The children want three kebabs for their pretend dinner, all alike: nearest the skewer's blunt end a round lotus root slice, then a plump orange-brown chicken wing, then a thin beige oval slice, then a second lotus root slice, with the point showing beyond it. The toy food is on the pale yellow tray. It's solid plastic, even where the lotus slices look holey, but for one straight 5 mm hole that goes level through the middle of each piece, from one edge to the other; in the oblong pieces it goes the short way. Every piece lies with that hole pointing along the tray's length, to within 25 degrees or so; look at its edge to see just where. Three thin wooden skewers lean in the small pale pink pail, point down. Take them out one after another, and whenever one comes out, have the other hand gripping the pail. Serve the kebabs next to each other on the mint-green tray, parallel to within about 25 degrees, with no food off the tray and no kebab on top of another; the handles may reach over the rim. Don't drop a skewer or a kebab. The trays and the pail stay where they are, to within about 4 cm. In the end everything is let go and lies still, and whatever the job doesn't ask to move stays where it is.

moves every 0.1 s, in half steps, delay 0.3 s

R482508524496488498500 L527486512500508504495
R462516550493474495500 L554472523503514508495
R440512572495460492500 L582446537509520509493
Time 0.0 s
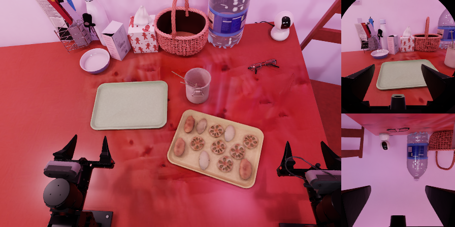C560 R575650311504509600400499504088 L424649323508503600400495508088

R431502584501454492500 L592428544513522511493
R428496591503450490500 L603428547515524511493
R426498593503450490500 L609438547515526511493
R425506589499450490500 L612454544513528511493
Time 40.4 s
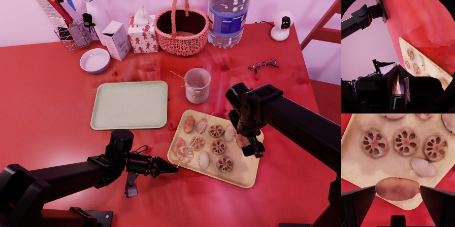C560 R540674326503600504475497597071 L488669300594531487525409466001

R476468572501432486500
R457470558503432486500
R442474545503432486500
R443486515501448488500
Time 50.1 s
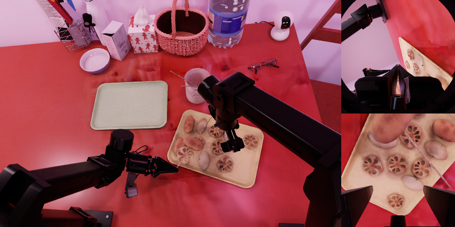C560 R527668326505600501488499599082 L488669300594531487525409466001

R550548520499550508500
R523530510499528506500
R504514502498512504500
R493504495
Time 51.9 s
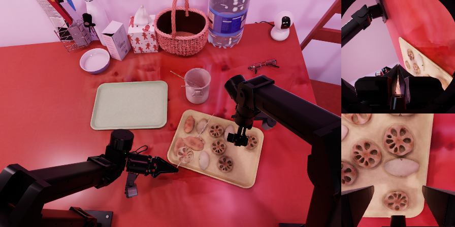C560 R538682335500600499536501593077 L488669300594531487525409466002

R497534506
R498528504
R499514506
R498506504
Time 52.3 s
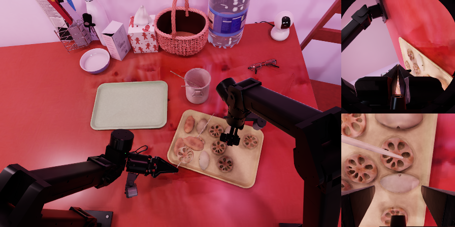C560 R535689337500600499536501593075 L488669300594531487525409466001

R500502504
R500502504
R500502504
R500502504
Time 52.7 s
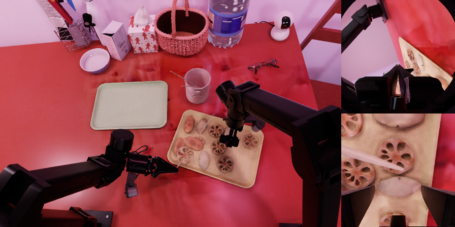C560 R535692337500600499536501593074 L488669300594531487525409466001

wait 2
R500502502500500500495
R500502502500500500495
R500500502500500500493
R500498500500500500493
R500498498500500500493
R500498498500500500495
R500498498500500500495
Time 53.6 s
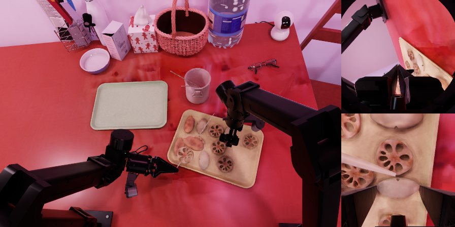C560 R534692338500600500536500593068 L488669300594531487525409466001

R500476500500498500506
R500452500
R499434510502478498500
R495432516502460496500
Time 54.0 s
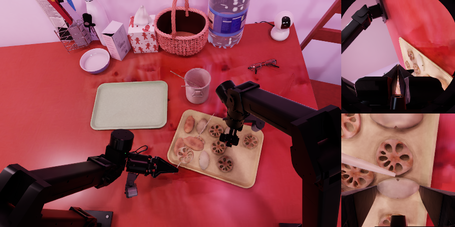C560 R535692338500600499536501593068 L488669300594531487525409466001

R496444522501444492500
R498456524499436490500
R498464524499432488500
R498464524499432490500
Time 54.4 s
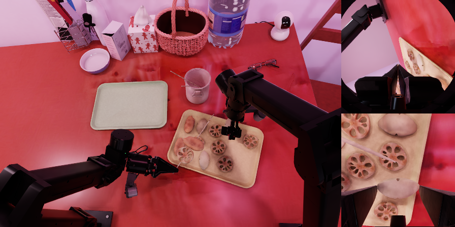C560 R533680341500600502522498598068 L488669300594531487525409466001

R496462524501432490500
R494464523501432490500
R490464523501432490500
R486466521501430490500
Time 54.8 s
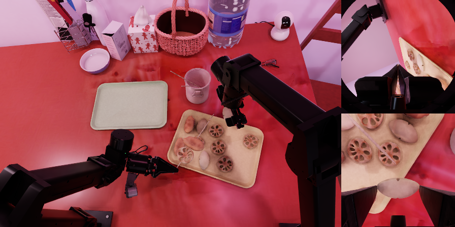C560 R532672347503600504481497598068 L488669300594531487525409466001

R481472514501430488500
R477474510501432488500
R474482496501448492500
R473492484499462494500
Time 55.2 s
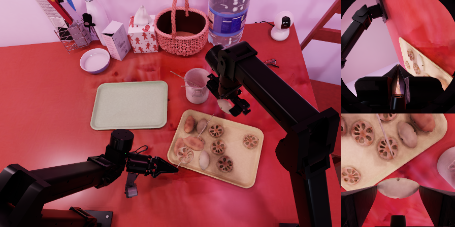C560 R529665352505600507442497582068 L488669300594531487525409466001

R483496487500480496500
R494494497502492498500
R504494504
R504494504
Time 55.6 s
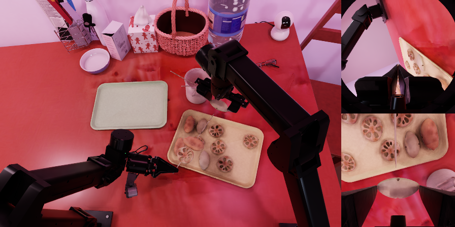C560 R524663351507599508420501560068 L488669300594531487525409466001

R502494504
R502494504
R500494504
R500496504
hold
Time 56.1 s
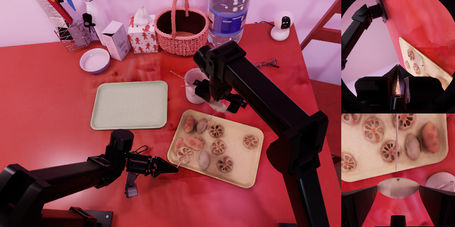C560 R523663351507599508419501559068 L488669300594531487525409466001

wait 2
R499502492502502500500
R497504486504504500500
R495504490
R496504498
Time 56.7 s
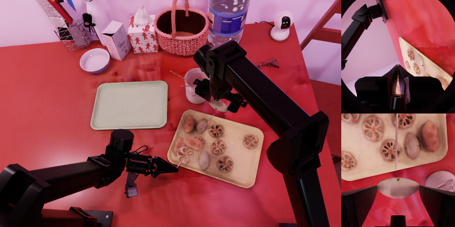C560 R524663350508599509419501559068 L488669300594531487525409466001

R494504497
R493502495
R494502497
R496502498
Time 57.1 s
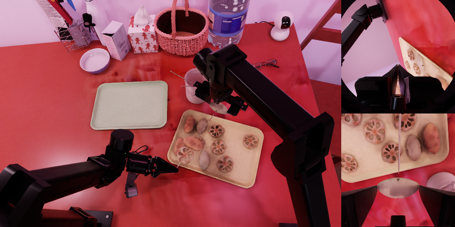C560 R524663349508599510420500560068 L488669300594531487525409466001

hold
hold
hold
hold
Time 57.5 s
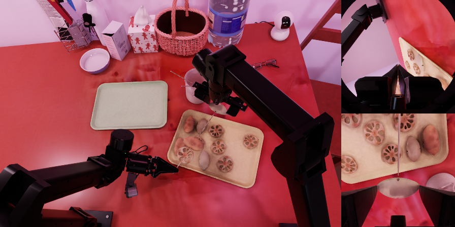C560 R523663348508599510420500560068 L488669300594531487525409466001

hold
R498502498
R498502498
R498502496
R498500496
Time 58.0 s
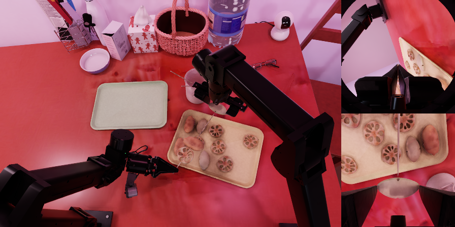C560 R523663348508599510420500560068 L488669300594531487525409466001

hold
R498498498
R498500498
hold
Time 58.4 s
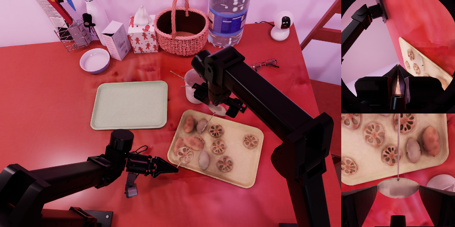C560 R522663348508599510420500560068 L488669300594531487525409466001

R498500498
R498500496
R498500496
R496500496
R495500494
R493502491
R491502489
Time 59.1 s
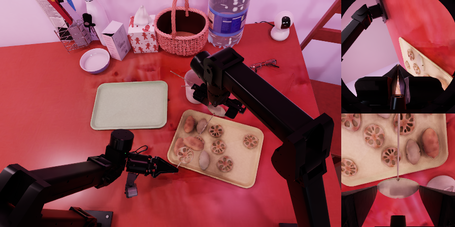C560 R522663347508599510420500560068 L488669300594531487525409466001

R493502493
hold
hold
hold
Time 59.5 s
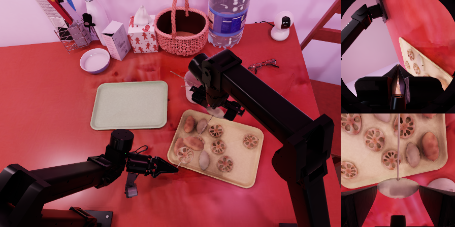C560 R520664345508599510420500560068 L488669300594531487525409466001

R484502479
R468506457
R448508436
R439510427
R448510436
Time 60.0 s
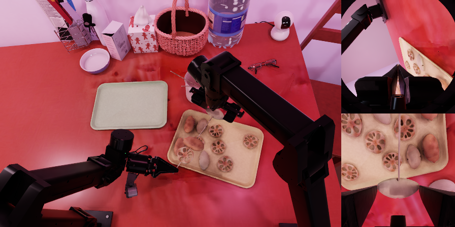C560 R519664343509599510420501560068 L488669300594531487525409466001

R457508448
R478504474
R493502491
hold
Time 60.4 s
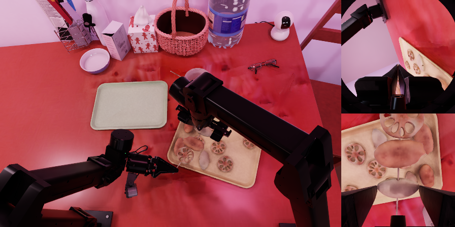C560 R509666329508599510419501559068 L488669300594531487525409466001

hold
hold
R502500502500502498514
R502500500500502498511
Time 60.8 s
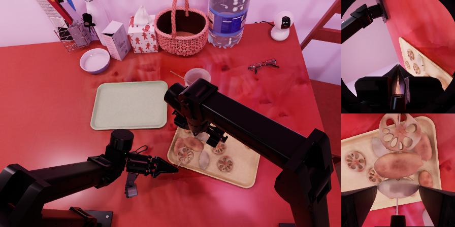C560 R506666327508599511420500560068 L488669300594531487525409466001

R500500500500500500506
hold
hold
hold
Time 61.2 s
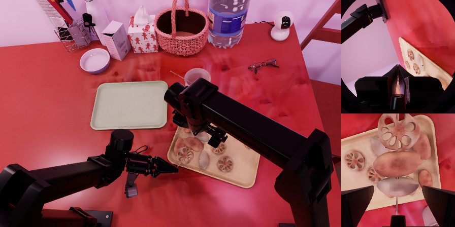C560 R507666328508599511420500561078 L488669300594531487525409466001

R502476498498502500500
R502450498
R517458486498526502500
R534482473494550505500
R543498466495566507500
R541502468497570510500
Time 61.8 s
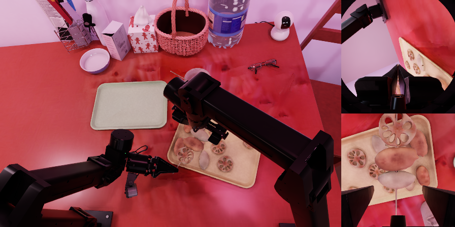C560 R507660328508599512422499562078 L488669300594531487525409466001

R541516468497572510500
R544526470497572512500
R547540468499572512500
R550548470499572512500
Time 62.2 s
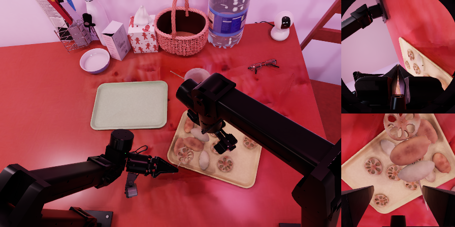C560 R516660322509599506451499587078 L488669300594531487525409466001

R552560469499570512500
R556568469499570512500
R548562474501562510500
R538552481501554510500
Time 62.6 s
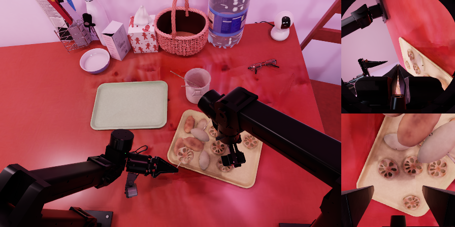C560 R527669315506600501494499600078 L488669300594531487525409466001

R517528490501532508500
R502508498501514506500
R494498501
R496498496
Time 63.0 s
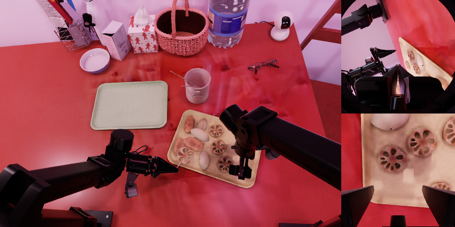C560 R537680310502600499530500595078 L488669300594531487525409466001

R495498494
R497498494
R498498496
hold
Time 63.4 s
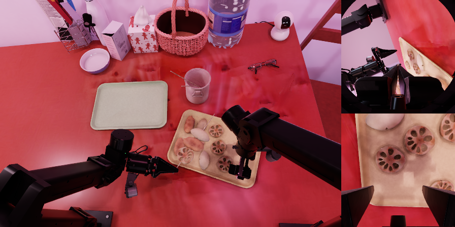C560 R537681310501600500534499594078 L488669300594531487525409466001

hold
hold
hold
hold
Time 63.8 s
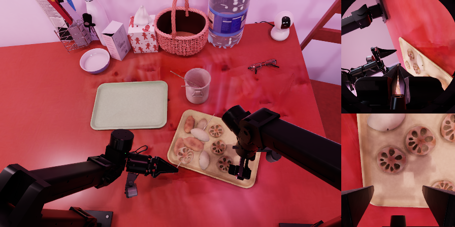C560 R536681309500600500534500594078 L488669300594531487525409466001

R478506500500500500495
R456510502500500500495
R450524502500500500493
R454532504500502500494
R474540504
R490542505
R498538502
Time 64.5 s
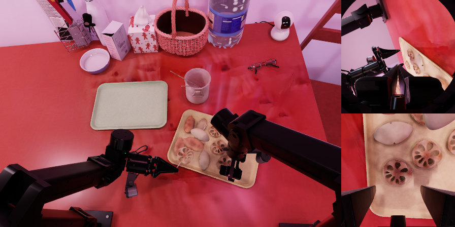C560 R529683309500600499533501594071 L488669300594531487525409466001

R500530502
R500518502
R500510502
R500506502
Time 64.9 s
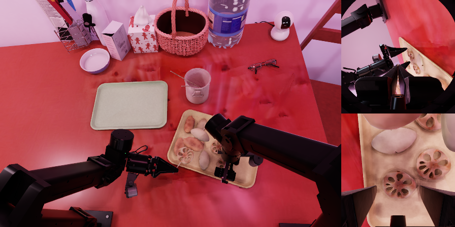C560 R527690309500600499534501594069 L488669300594531487525409466001

R500504500
R500504500
R502504502
hold
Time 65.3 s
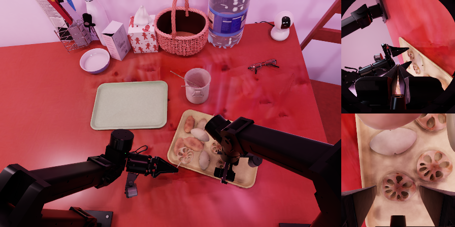C560 R527691309500600499534501594069 L488669300594531487525409466001

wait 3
R500500500500500500495
R500500500500500500495
R500500500500500500493
R500500500500500500493
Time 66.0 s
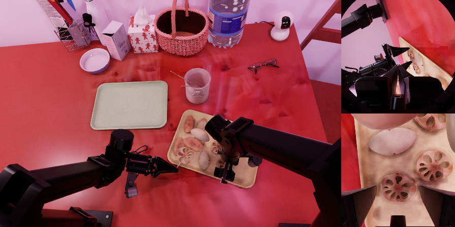C560 R527692310500600499534501594068 L488669300594531487525409466001

R500500500500500500493
R500500500500500500493
R500500500500500500493
R500500500500500500493
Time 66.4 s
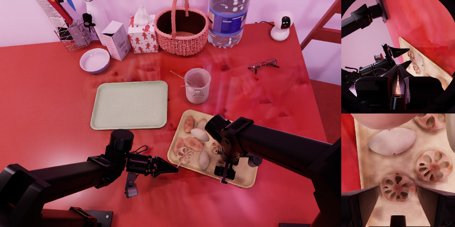C560 R527692310500600499534501594059 L488669300594531487525409466001

R500500500500500500495
R500500500500500500495
R500478500500498500506
R500454502
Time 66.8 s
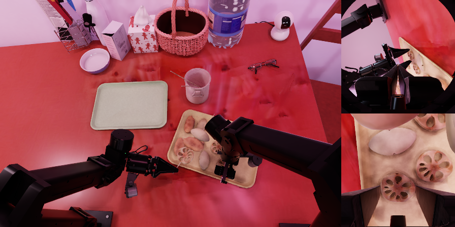C560 R527692310500600499534501594056 L488669300594531487525409466001

R506440526502484498500
R514438545502470496500
R524448570501452492500
R529456582499440490500
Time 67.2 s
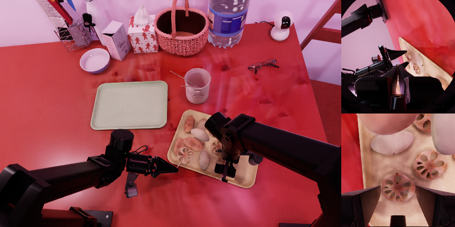C560 R526687311500600500533500594056 L488669300594531487525409466001

R530460590501434490500
R530460590501432490500
R526460586501430490500
R523460582499432490500
